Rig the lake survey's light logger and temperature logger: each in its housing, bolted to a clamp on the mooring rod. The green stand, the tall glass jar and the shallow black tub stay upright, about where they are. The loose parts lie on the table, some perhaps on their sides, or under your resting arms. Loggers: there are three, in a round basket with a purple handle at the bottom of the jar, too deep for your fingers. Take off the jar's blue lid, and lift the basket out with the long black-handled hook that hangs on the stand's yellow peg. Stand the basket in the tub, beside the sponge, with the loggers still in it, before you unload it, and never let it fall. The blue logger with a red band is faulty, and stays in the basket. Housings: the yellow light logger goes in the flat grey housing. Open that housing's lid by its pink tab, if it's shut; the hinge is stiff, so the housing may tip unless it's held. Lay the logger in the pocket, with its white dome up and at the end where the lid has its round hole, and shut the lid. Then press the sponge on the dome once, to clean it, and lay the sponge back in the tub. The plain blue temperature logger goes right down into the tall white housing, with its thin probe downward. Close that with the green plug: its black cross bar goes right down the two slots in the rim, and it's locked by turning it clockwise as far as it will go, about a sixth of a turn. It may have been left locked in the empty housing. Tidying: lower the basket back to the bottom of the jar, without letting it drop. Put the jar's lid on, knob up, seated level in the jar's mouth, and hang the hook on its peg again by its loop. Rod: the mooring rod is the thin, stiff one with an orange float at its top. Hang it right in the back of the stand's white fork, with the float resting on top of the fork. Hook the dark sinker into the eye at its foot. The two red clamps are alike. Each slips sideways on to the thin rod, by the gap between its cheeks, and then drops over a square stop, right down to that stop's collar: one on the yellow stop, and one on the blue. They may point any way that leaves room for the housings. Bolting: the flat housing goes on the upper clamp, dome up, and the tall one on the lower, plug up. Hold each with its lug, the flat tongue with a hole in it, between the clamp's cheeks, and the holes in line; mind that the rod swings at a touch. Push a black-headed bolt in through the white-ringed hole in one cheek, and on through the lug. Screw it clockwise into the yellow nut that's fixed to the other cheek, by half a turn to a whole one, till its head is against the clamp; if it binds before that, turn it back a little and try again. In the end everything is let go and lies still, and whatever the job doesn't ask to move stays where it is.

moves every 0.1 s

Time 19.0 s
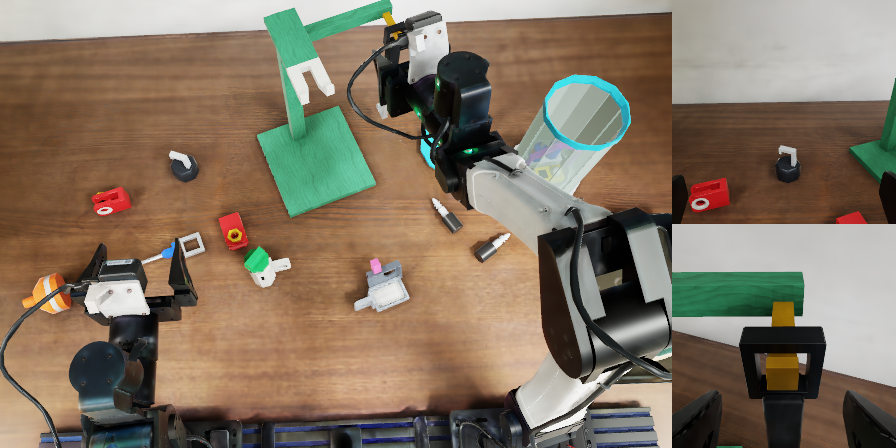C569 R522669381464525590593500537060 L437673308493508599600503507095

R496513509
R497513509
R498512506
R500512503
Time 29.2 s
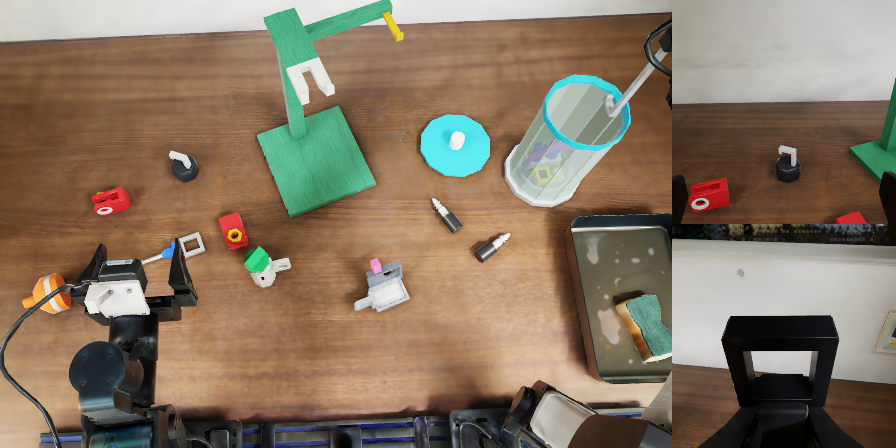C569 R592620349487526596599499514018 L437673308493508599600503507095

R500513502
R499508501
R499505501
hold
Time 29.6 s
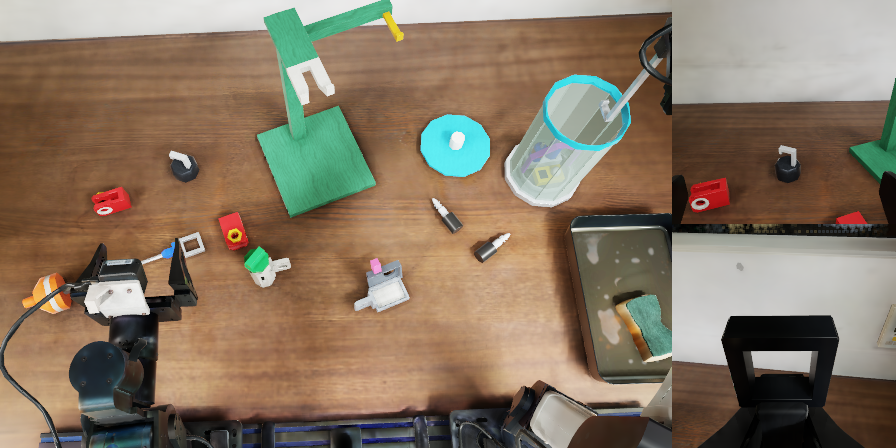C569 R592622349487527595599500514018 L437673308493508599600503507095

hold
R499502501
R499502501
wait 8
R500516499498500501490
R500531498496500502490
R499538497495500503490
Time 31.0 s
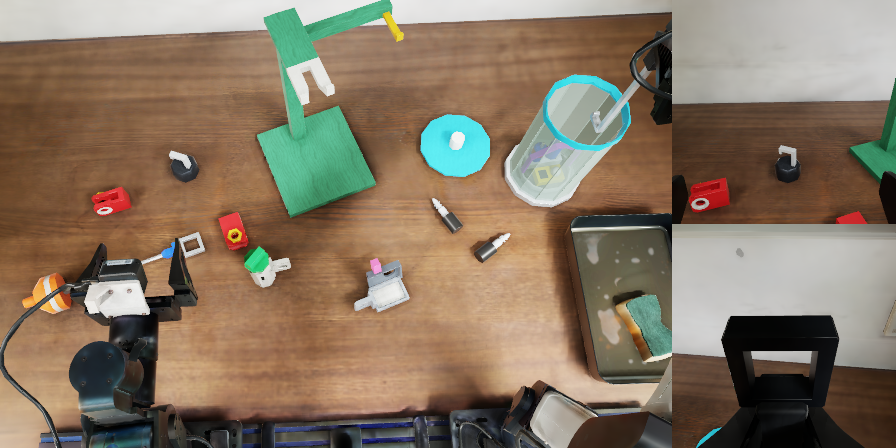C569 R592630349485530594599503514018 L437673308493508599600503507095

R499535497
R499533496
R499522496
R499525496
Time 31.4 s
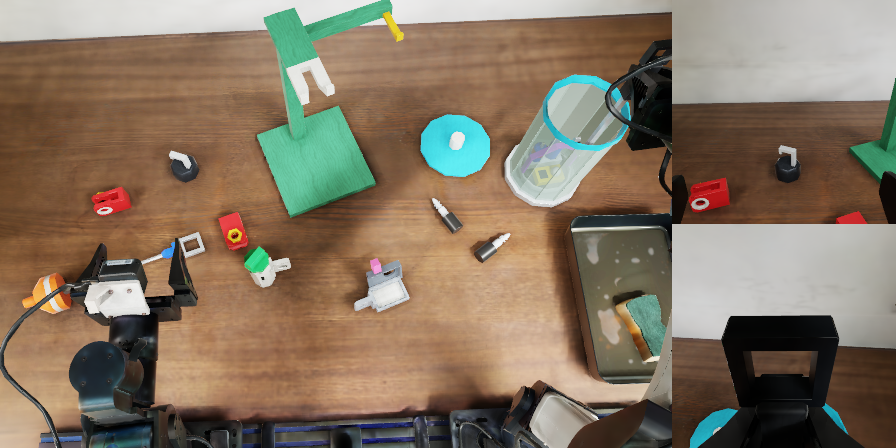C569 R592642349485531594599504515018 L437673308493508599600503507095

R500525497
R500523496
R501515497501500499490
R503505499504500498490
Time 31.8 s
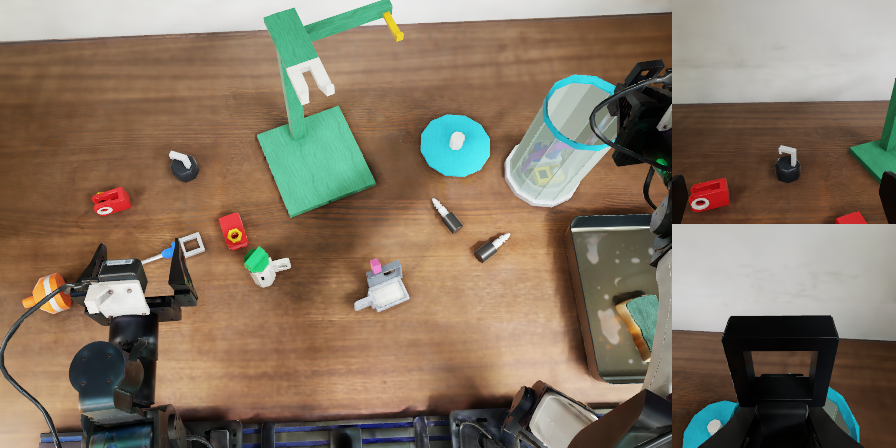C569 R591650349485530594599503515018 L437673308493508599600503507095

R503506499504500498490
R502512498
R501515498
R501515499
